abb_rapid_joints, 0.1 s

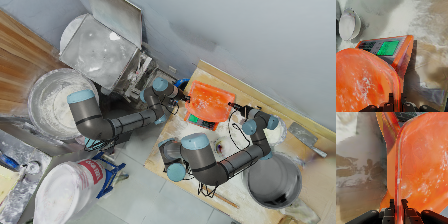R joints 40 -72 100 -95 -55 -54, 529 -459 146, 23 61 -76, -3 78 62, 13. L joints 42 -71 114 -164 -113 -57, 451 -184 149, 3 -61 -79, -4 79 -61, 13. Camera 232 -125 1458, 8 3 -100, 35 -94 0
T_ROB_R: MoveAbsJ [39.8,-71.9,100.0,-95.3,-55.4,-54.4], vmax, fine, tool0;
T_ROB_R: g_MoveTo 13.3;
T_ROB_L: MoveAbsJ [42.0,-70.9,113.6,-163.7,-112.9,-56.9], vmax, fine, tool0;
T_ROB_L: g_MoveTo 12.5;

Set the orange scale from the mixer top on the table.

T_ROB_R: MoveAbsJ [39.8,-71.6,99.9,-95.6,-55.5,-54.4], vmax, fine, tool0;
T_ROB_R: g_MoveTo 0.0;
T_ROB_L: MoveAbsJ [42.1,-70.7,113.9,-164.1,-113.0,-56.8], vmax, fine, tool0;
T_ROB_L: g_MoveTo 0.4;
